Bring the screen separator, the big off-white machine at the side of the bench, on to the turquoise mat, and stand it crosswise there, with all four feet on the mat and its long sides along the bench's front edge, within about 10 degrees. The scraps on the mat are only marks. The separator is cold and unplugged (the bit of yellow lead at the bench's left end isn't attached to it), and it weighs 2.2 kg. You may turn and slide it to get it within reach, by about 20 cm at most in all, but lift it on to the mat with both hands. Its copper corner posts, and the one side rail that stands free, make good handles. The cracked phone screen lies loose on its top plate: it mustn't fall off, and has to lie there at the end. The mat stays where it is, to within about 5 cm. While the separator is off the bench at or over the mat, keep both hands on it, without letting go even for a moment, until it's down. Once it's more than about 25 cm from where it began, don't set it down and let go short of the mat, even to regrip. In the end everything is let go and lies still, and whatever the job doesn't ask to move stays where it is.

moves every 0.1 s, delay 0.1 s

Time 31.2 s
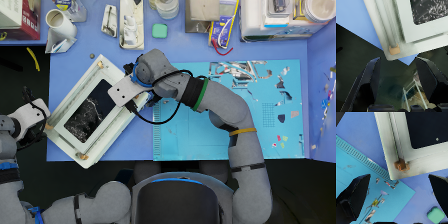C585 R473680277469593483441495580082e525639260 L409677254510599505556499417047e423626209

R497493502
R497494501
R498495501
R498497501
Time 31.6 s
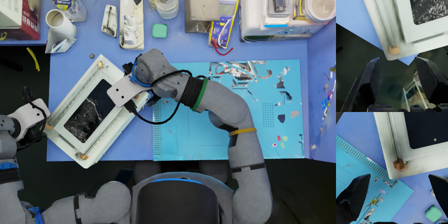C585 R473679277469594484440494580082e525638260 L409677254510599505556499417047e423626209

R499498501
hold
hold
hold
R499500500500500500462 L499502500
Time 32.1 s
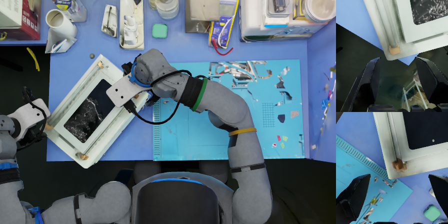C585 R472679277469594485440493580082e525638260 L409677254510599505556499417047e423626209

R499502500500500500462 L499504500
R498505500500500500474 L500507500
R497507500500500500493 L501509499
R497509501e497498500 L501511499500501499494
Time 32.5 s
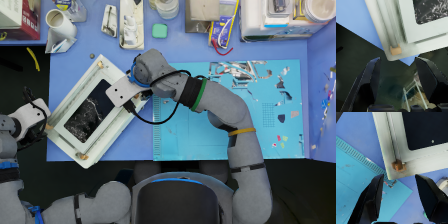C585 R472679277469594485440493580044e524638260 L408678254509599506556499417047e423626209

R498511501e497498500 L501513499500502499494
R498513499 L501514499500502499495
R497513499 L500514499
R496515498499500500494 L500514499
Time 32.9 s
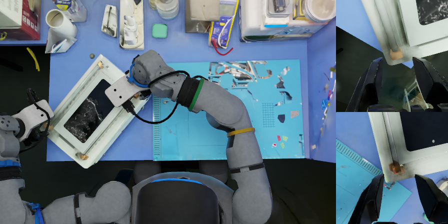C585 R471682278469594486440492580043e523638259 L408682254510599506554500416040e422626210

R497518497499501499494 L501516499
R499514498 L500511498
R499512499 L500509498499499500495
R499512499 L500509499500499500495
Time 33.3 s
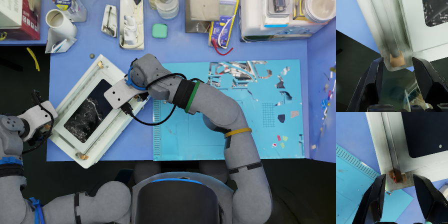C585 R469686277468594485441493580038e522640259 L408687254510599506554499416037e422627211

R500512499500500500492 L500509498499499500493
R501511500500500500492 L501508498499500499495
R502508500500499499466 L501505499500500499467
R502506500500500499469 L500503499500500499469
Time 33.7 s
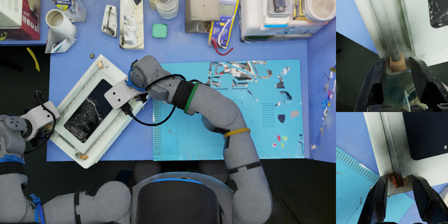C585 R468688277468593485440492580022e521641258 L408689254510599506555500416021e422627212

R502506499500500499479 L500502498499500499480
R502506499500500499479 L500502497499500499480
R502506500500501499479 L500502497499500500480
R503501500 L500497497
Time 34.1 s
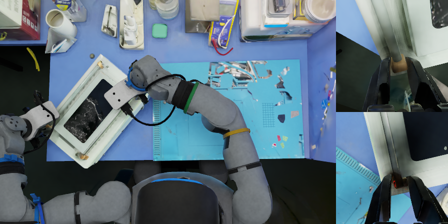C585 R468688277468593484440492579022e521641258 L408689254510599506555500416021e422627212

R503496500 L500492498
R502491500e502489502 L500486498
R502485501e501485502 L500481499
R501487503 L499483500
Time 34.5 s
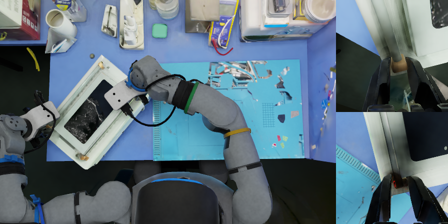C585 R469687275470594483440495580022e521640259 L409687253511599504555497416021e422627212

R500486505 L498482503
R500483505 L498480503
R500484505 L498481503
R500484505 L498482503
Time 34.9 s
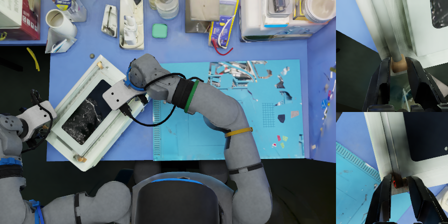C585 R469684275470594483440496580022e521637259 L409684253511599504555497416021e422627211

R500483505 L498482502
R500486505 L499485502
R499490505 L498489503
R500493505 L498492502
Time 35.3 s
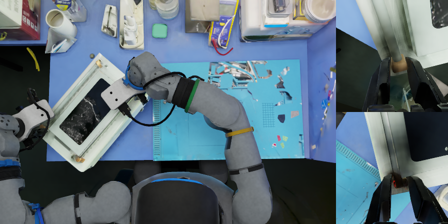C585 R469681275470594483440496580022e521635259 L409681253511599504554497416021e422626210

R500493505 L498492502
R499493506 L498492502
R499493506 L498492502
R499495505 L498494502
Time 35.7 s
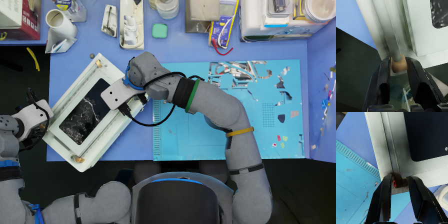C585 R469680275470594483439495579022e522635259 L409680253511599505555498416021e422626210

R500497503 L499497501
R500498503
R501499503
R501500502
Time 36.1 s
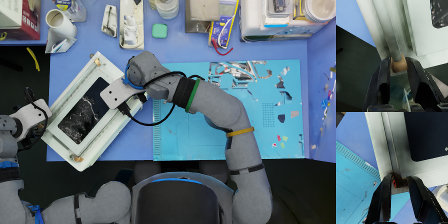C585 R469679276469594484439494579022e523635259 L409679254510599506555499416021e423626210

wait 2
R505500500500502500490 L503500501500501500490
R510500498500504500490 L507500503500503500490
R514501495500505499490 L510501504499505500490
R515502494500506499490 L512501504499505500490
R514502495500506500490 L510501504499504500490
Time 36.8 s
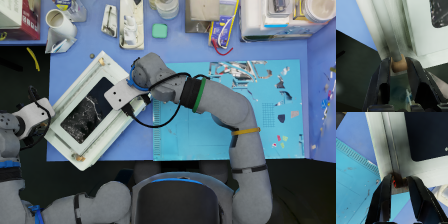C585 R473679275468594485443493582022e527634260 L412679255511599506550499414021e422626210

R514501495500506500490 L511501504499504500490
R515501495500506500490 L511501505499505501490
R516501494500506500490 L512501505499505501490
R510501496500504500490 L508501503499503501490
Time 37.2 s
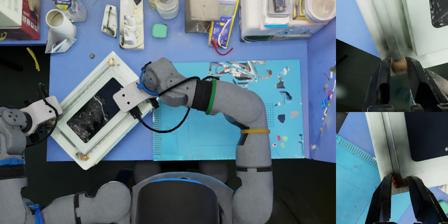C585 R477679273468594487447493585022e532635261 L415679257512599505546499411021e422626211

R510501496500504500490 L508501503499503501490
R512501496500505500490 L509501504500504501490
R515500494500506500490 L513501505500505500490
R513500495500506500490 L511501505499504500490
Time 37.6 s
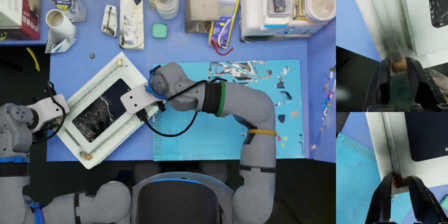C585 R482679271467594489452493587022e538635261 L420679259512599504540499408021e422627212

R514501496500506500490 L511501505499504501490
R514501496500506500490 L512501505500504501490
R515501495500506500490 L513501505500504501490
R515500495500506500490 L513501506500504501490
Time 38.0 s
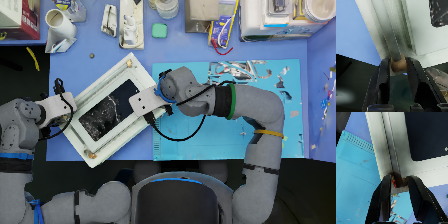C585 R487679270467594490456494590022e542636261 L423679261513599503535499406021e422627214

R516500496500507500490 L513500507500504501490
R515500496500506500490 L514500507500504501490
R516500496500506500490 L514500507500504501490
R516500496500506500490 L514500506500505501490
